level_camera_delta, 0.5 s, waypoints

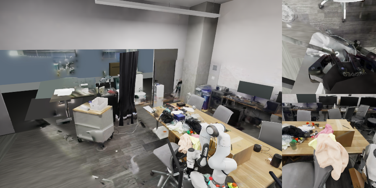R 573 1425 1203, 4 100 -6, 91 -1 41, 36. Camera 1526, 0 33 94, 100 0 0

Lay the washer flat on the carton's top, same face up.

R499494494505501505499
